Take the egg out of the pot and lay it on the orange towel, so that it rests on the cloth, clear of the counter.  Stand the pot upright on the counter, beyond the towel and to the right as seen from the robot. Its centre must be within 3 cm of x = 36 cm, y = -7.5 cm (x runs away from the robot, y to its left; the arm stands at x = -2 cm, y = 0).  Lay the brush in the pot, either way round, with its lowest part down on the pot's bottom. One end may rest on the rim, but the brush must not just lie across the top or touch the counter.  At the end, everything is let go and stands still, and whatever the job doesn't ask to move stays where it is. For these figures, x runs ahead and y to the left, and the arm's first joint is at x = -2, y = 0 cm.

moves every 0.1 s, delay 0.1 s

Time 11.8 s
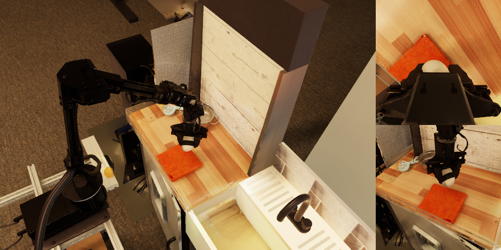C547 R499672393500600500401500512031

R486526486500500501490
R495524495
R495520497
R498511499499500501524
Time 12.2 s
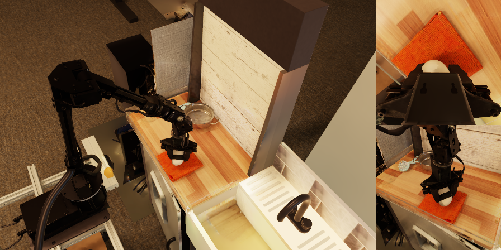C547 R494679388501600500401501512031

R497507499499500501524
R498504499500500501520
R498503499
R498504499
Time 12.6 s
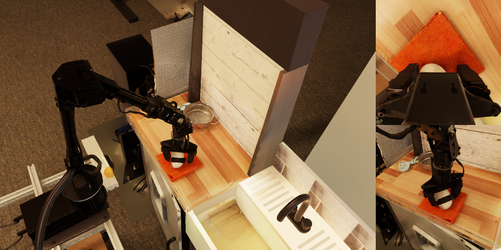C547 R494680388501600500401501512054

R498504499
R499503499
R500501500
hold
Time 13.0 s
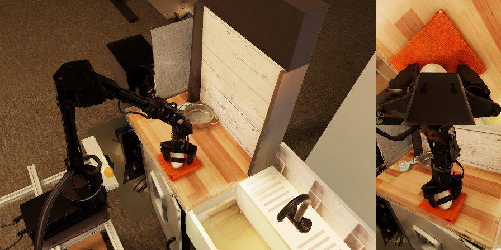C547 R494681388500600500401500512054

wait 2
R501485501500500499500
R503471502500500498500
R503459513501497496500
R505452523502493494500
R505470542501488493489
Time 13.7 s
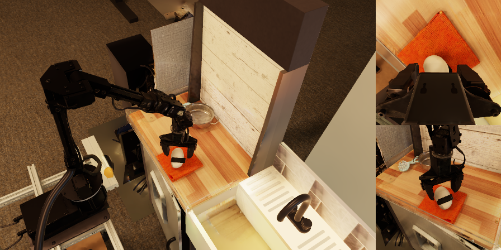C547 R494669390501600500400501510054

R504489558500484491489
R501499566500481491486
R499502566500480492492
R500509560500483493490
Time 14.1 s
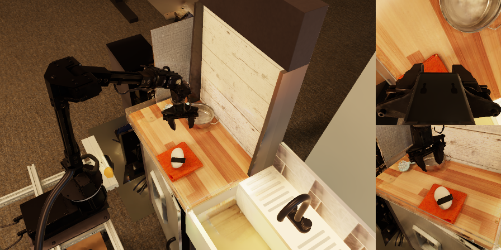C547 R497665413513599503402514488037

R499516554500485493494
R497522530499491497500
R496523510498496500500
R498513502
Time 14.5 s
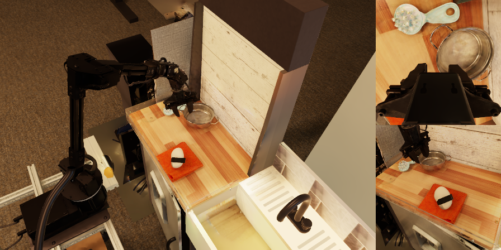C547 R497672426519598505405519475031

R499504502
R499500502
R499499502
R499499502
R499499502
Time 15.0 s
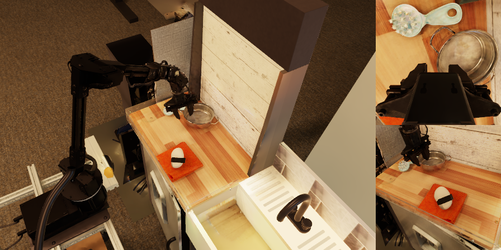C547 R497674426518598504405519475031

hold
R499499502
R500499502
hold
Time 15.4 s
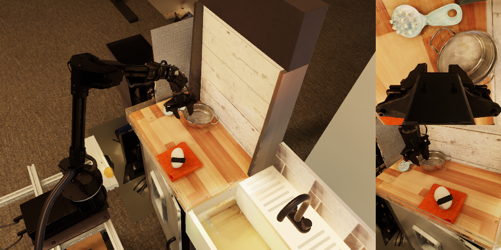C547 R497674426519598504405519475031

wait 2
R504510500501501500500
R508520500
R507521498
R505518498
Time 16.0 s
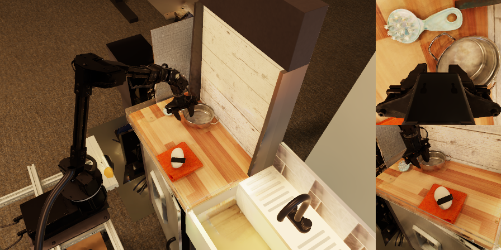C547 R498679428519598505405520474031

R504510497499501500469
R503504497500501500469
R503501497500501500483
R503500498500502500495
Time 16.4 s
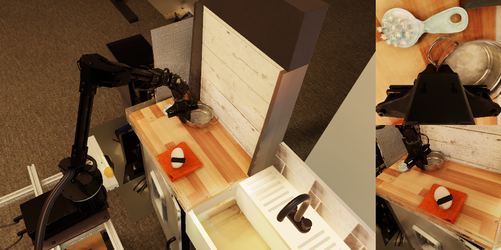C547 R498681428519598505405520474006

R503500498500502500495
R503500498500501500495
R503489497500501499495
R503478498
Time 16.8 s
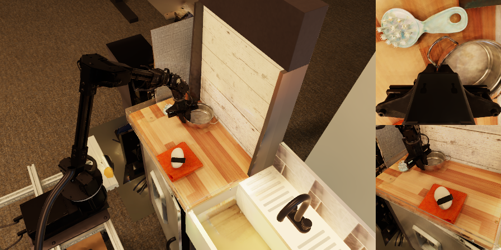C547 R499681427519598505405520475006

R503473498
R503470500503501500495
R502478502503501500495
R502489501
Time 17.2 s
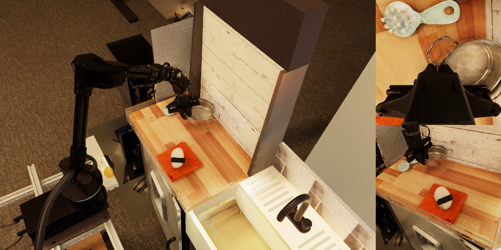C547 R499675426519598504405519476006

R501495501
R499496502
R499496501
R500496501
R500496502
R500496501
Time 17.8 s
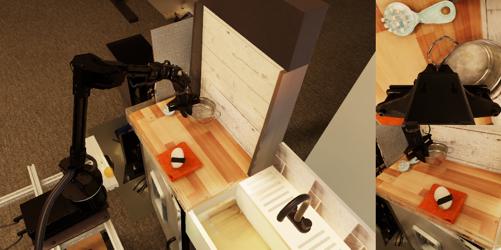C547 R499673426519598504405520476006

hold
hold
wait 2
R500500486
R500499473500501500495
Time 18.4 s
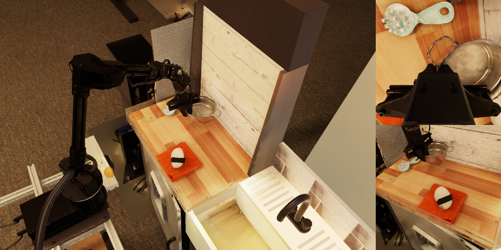C547 R499672425519598505405520475006

R510497456499515500495
R522497448499527499495
R531499454500535499495
R534502461499538500495
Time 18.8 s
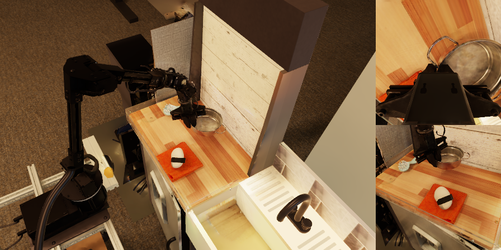C547 R504671410519598500402519500006

R532508466499538500495
R532512468499538500495
R521524475498526501495
R511533484498514501495
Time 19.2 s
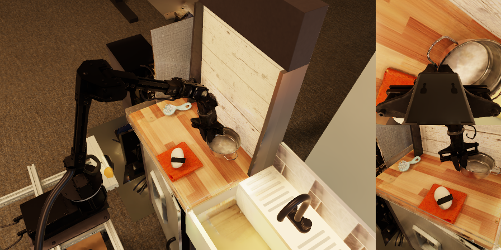C547 R517674396517598490417519552006

R502530493498505502495
R499522497
R499512498499500500522
R499507498499500500522
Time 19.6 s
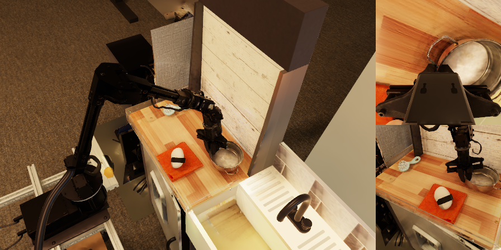C547 R519681395515598489419519556008

R499504498499500500516
R499504498
R499504498
R499504498
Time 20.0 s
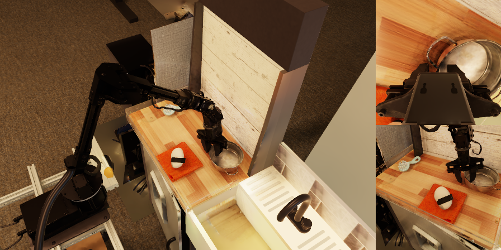C547 R519681395516598489419519556026

R499503499
hold
hold
R498486502501500500500
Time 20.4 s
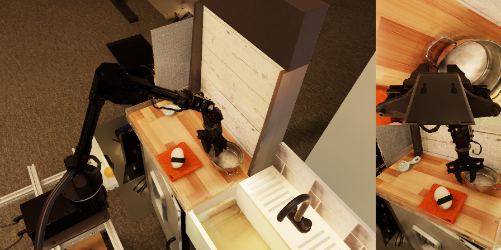C547 R519682395516598489419520556026

R497470505502500499500
R491457514502503500500
R486450523503505500500
R478469542504510502500
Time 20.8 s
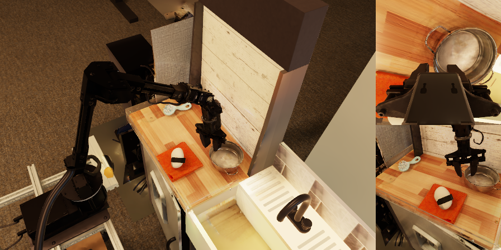C547 R516670396514598487423519561026

R471488556506514504500
R465499562505514505507
R465501561504514505507
R465501560505514505507
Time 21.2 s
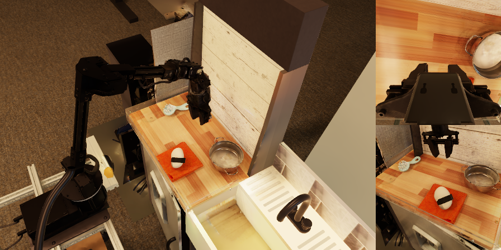C547 R506666417508599494441510580032

R465501559505514505500
R469511553504512505500
R471519548504510504500
R480525527501505504500
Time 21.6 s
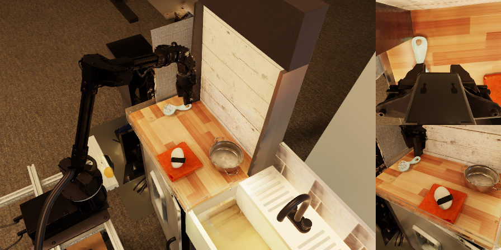C547 R497667435503600499458502591036

R488525509
R494515503
R496505502
R497501502
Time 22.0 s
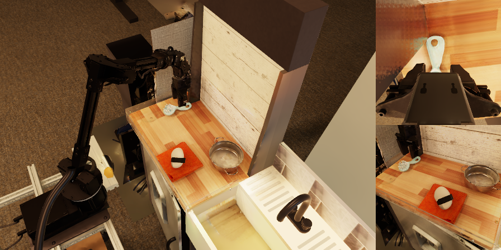C547 R493674440501600500460501592036

R497501502
R496501502
R497501502
R498501502
R498501501
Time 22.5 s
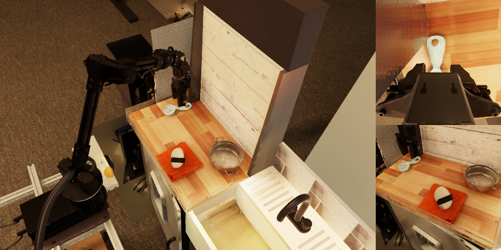C547 R493674440500600500460500592036

hold
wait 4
R498512501
R497524502500499500500
R496525499
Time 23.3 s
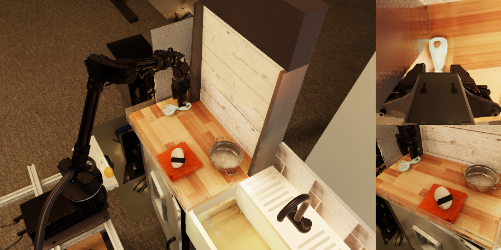C547 R493677441501600501460499592036

R497521499
R499510499499499500464
R500504499499499500464
R500501499500500500479
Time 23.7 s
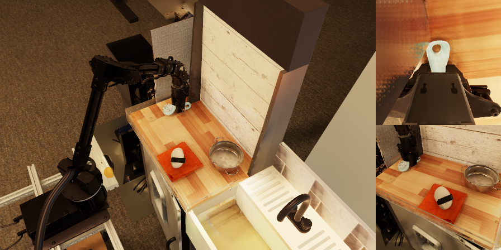C547 R492683441500600500460500592021

R501500500500500500480
R500501500500499500480
R500500500500499500480
R501487501501500500490
R502472503
R506465499501501499490
R511462495502502498490
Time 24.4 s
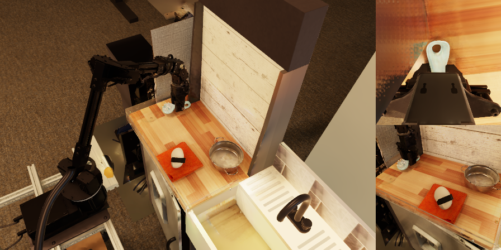C547 R492680440499600499460500592021

R508474495
R506488496
R505495497
R504496497
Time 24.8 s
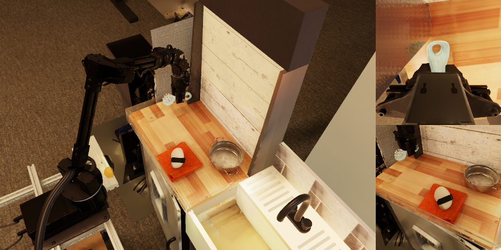C547 R492673440500600501461499592021

R503496497
R503496497
R503497498
R502498499
hold
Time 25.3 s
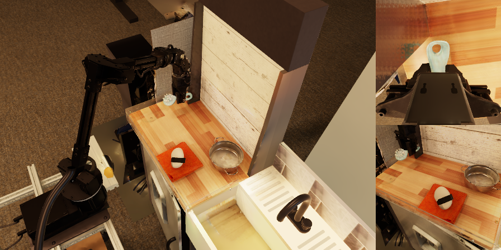C547 R493672440500600501461499592021

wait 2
R503496487
R505492473
R515488454501500498490
R525486443501500496490
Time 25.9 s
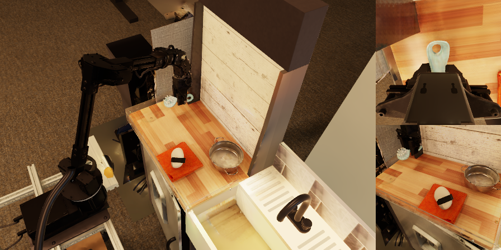C547 R494669433500600501460499592021

R538488442503502490490
R545493445506502486490
R547499447506502485490
R549500446506503484490
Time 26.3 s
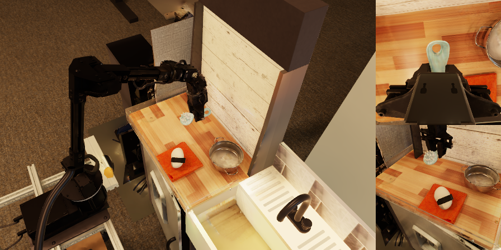C547 R511665410517598508459500591021

R548509449507503485490
R546517449507503486490
R528529464504503492490
R512539479502503497490
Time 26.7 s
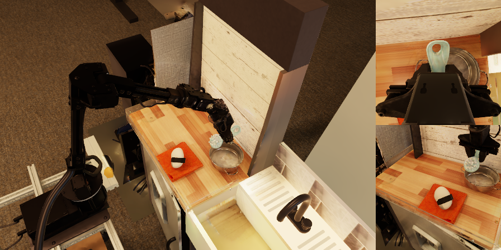C547 R528667393537591516459501591021

R501536492
R498526498
R499513500499501501516
R498508500499500501516
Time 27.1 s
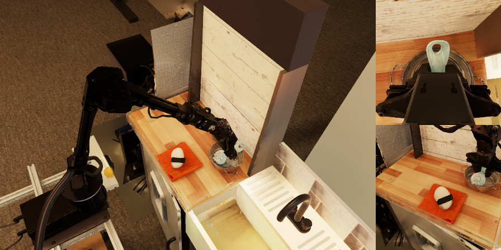C547 R530677390539591516460500592022

R498506500500500501513
R499504501
R498505500
R498504500
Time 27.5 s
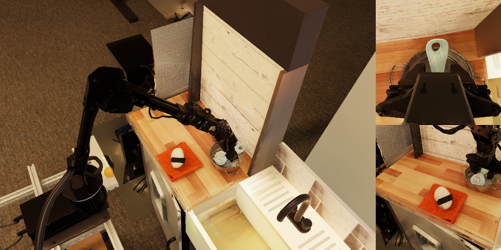C547 R530678390538591516461500592035

R499503500
hold
hold
hold
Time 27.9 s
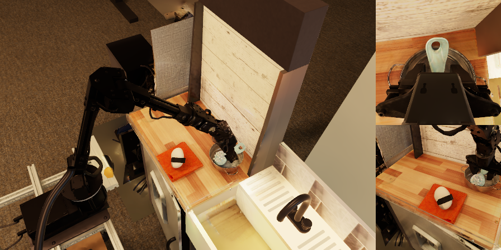C547 R530678390538591516461500592035

hold
R495485499
R490470497501500499500
R482455492501500499510
R477447486501501499510
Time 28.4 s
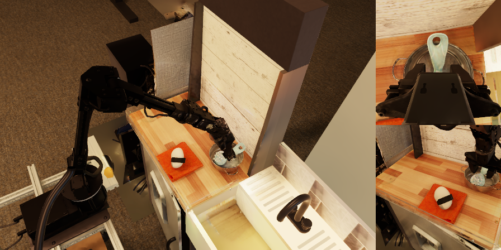C547 R526671389537591516461500592040

R477455484501501498516
R479467485501501498512
R487483491500500499506
R496492497
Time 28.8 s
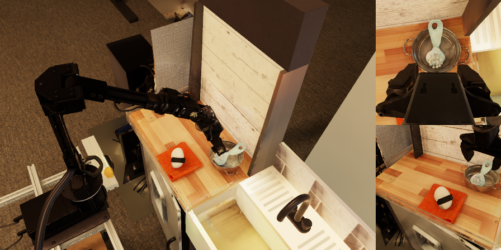C547 R519659384539591516461500592055

R499498499
R499499499
R499499499
R499498498
R499498499
hold
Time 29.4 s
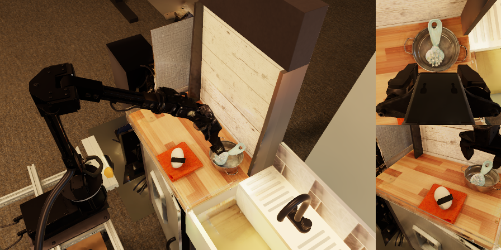C547 R518658384539591516461500592055

hold
hold
hold
hold
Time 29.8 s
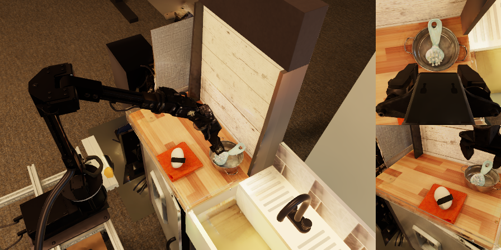C547 R518658384539591516461500592055

hold
hold
hold
hold
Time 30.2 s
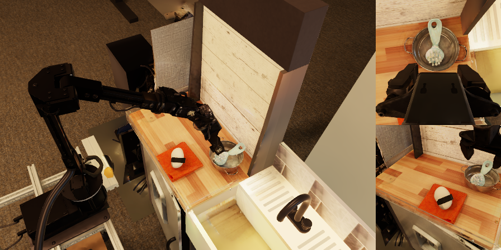C547 R518658384539591516461500592055

hold
hold
hold
hold
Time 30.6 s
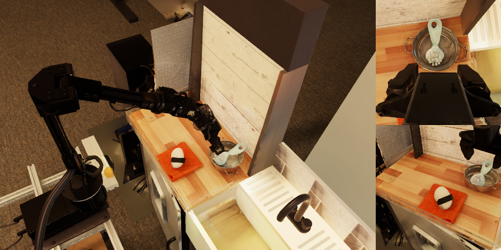C547 R518658384539591516461500592055

done
